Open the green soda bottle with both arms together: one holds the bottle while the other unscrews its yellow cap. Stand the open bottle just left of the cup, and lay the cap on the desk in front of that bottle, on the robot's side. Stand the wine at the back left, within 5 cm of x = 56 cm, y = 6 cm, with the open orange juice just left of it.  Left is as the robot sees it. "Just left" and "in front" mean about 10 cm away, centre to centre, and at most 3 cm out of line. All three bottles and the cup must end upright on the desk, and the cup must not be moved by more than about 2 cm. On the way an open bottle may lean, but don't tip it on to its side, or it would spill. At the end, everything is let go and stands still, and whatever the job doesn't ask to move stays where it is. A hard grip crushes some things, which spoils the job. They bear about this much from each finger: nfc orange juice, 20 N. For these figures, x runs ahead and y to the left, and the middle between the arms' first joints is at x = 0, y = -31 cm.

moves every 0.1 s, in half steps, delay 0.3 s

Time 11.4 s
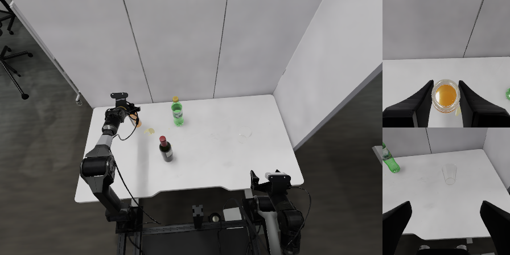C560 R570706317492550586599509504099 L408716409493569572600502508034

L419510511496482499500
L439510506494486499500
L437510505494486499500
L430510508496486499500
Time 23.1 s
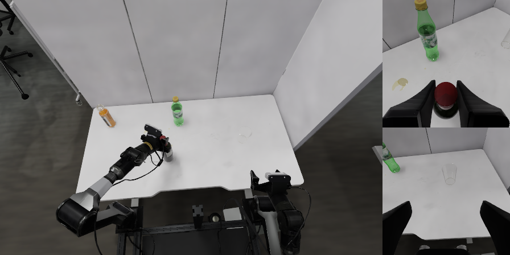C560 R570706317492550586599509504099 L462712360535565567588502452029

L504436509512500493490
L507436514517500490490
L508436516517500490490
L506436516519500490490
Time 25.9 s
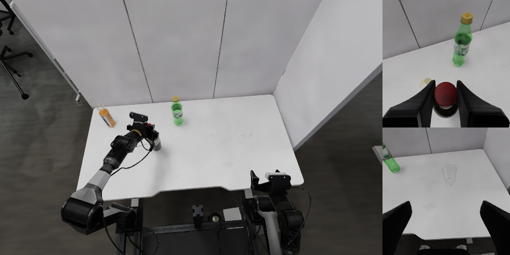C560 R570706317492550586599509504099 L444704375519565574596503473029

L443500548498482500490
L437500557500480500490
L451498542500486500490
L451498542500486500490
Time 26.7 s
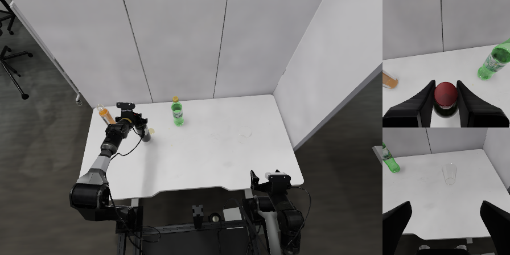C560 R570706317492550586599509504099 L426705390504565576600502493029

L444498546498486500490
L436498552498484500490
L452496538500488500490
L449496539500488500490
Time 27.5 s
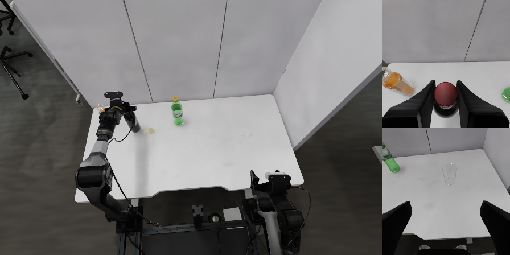C560 R570706317492550586599509504099 L408705405492565576600502508029

L447492543500490498490
L444492546500488498490
L461490532500492498490
L471498520500494498490
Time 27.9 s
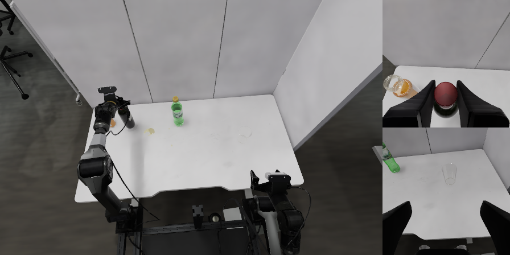C560 R570706317492550586599509504099 L398705413487565575599502515029

L476508515499494498490
L485518511
L490524506
L496522501
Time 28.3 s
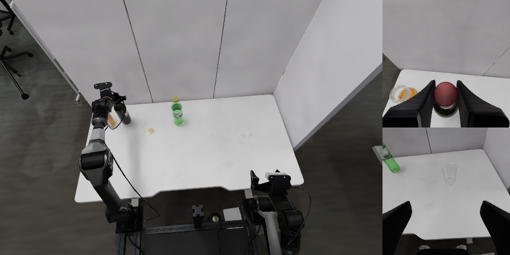C560 R570706317492550586599509504099 L392706418485565575598502518029

L498516500
L498514500
L498506500
L498506500
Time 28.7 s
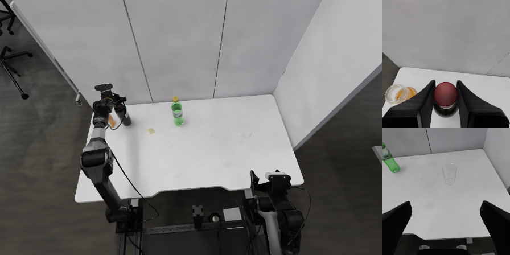C560 R570706317492550586599509504099 L392711419485566574598502519029

L498510500
L499514498
L499518496496500499490
L499520496
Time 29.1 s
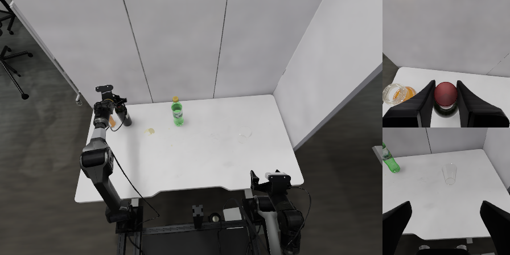C560 R570706317492550586599509504099 L392712419484565575598502519029

L499518494
L499518494
L499518494494498499490
L499518494494498499535
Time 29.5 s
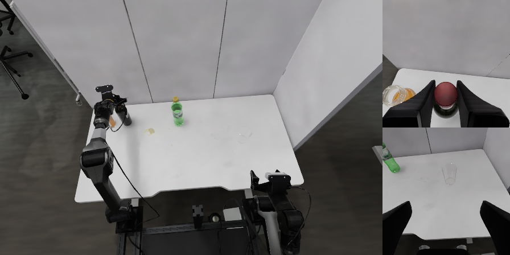C560 R570706317492550586599509504099 L392712419484564575598502519029

L499518494494500499535
L499520494494500499528
L501538488486500497509
L501544488486500497500
L501542488486500497500
L502536492488500497500
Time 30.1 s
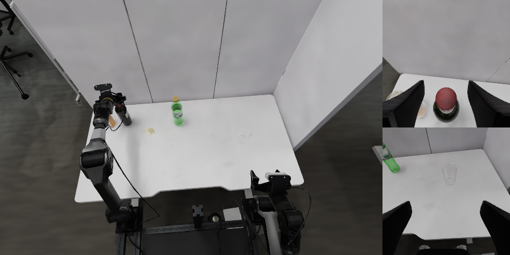C560 R570706317492550586599509504099 L391708420483560578598502520063

L501526494493500496500
L501514496
L500504498
hold
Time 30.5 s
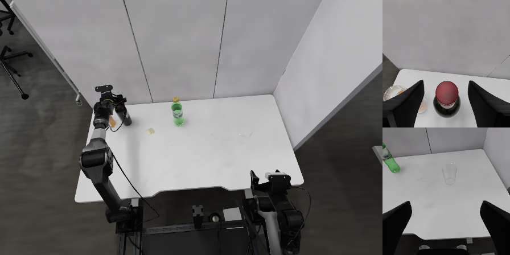C560 R570706317492550586599509504099 L391713419484565575598502519063

hold
hold
hold
hold
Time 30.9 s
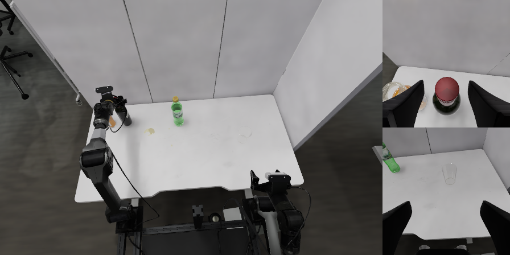C560 R570706317492550586599509504099 L391713419485565574598501519063

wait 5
L506478477
L511460453
L528450437502502500500
L541450434504506501500
L544462439504506501500
L561488459506512501500
L575506477512516503500
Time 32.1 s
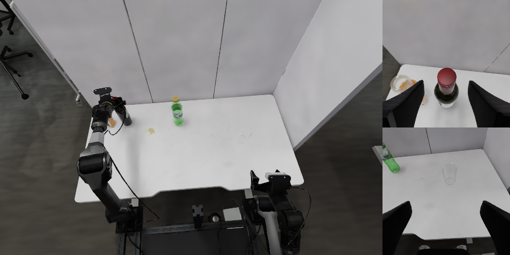C560 R570706317492550586599509504099 L393707410485564575598501519063

L584518485514518503500
L589520491514520501525
L588520494516520502525
L585520496516520502512
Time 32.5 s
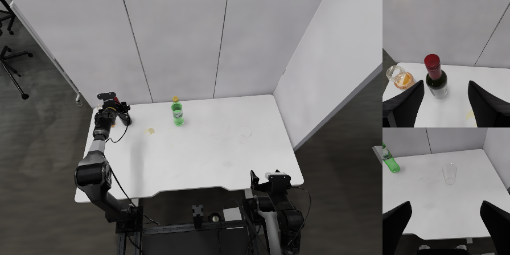C560 R570706317492550586599509504099 L404708404490561579599501512063

L587520496516520502500
L587520496518522502500
L587520496518522500500
L589522497516522500500
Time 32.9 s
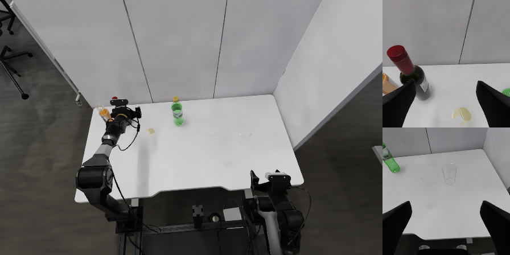C560 R570706317492550586599509504099 L418713403498555583600501501087

L589528497515522499500
L589534499515520499500
L589536497513520499500
L589536497513520499500
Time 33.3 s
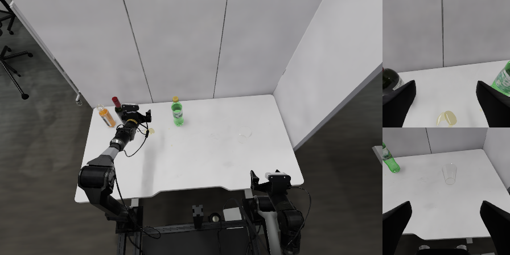C560 R570706317492550586599509504099 L432716402509547588599501490087

L587534496513520497500
L588536494513520497500
L581534495513518497500
L575530495511516497500
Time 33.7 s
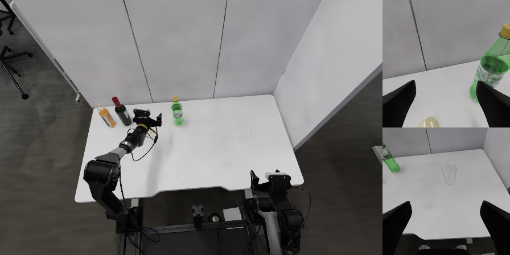C560 R570706317492550586599509504099 L445722401519540590598501479087

L563526495509514496500
L550522496507512498500
L542518496507510498500
L536516496504508499500
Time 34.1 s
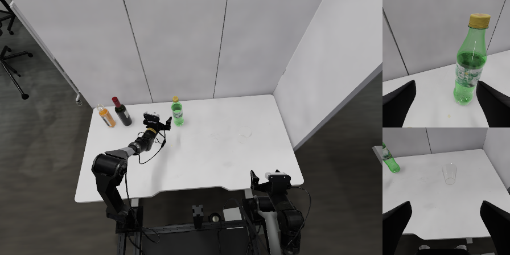C560 R570706317492550586599509504099 L457727401527534590596501470087

L534514496502508499500
L530514495502508500500
L528512496502506499500
L528510496502506499500
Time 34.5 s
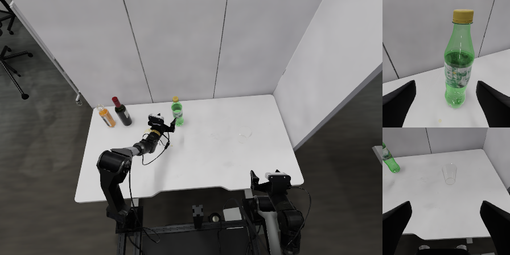C560 R570706317492550586599509504099 L462729401531530590594501467087

L528510496502506499500
L521508497
L517506498
L513504499
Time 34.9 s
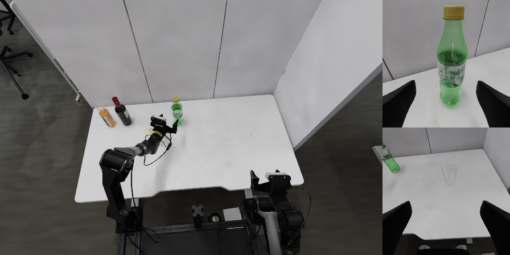C560 R570706317492550586599509504099 L465731400533529590594501465087

L511504498
L508502500
L508502500
L506502499
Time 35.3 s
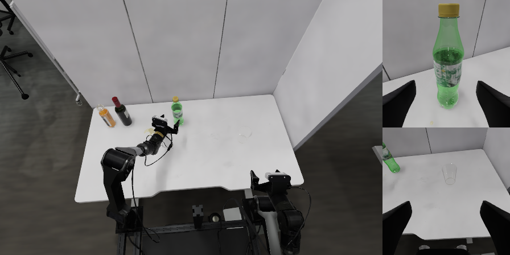C560 R570706317492550586599509504099 L466731400534529590593501464087

L506500501
hold
hold
hold
hold
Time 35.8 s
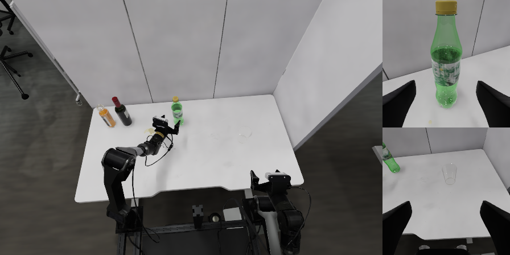C560 R570706317492550586599509504099 L467732400535529589593501464087

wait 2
L509506523
L518514545
L526520564
L526526570
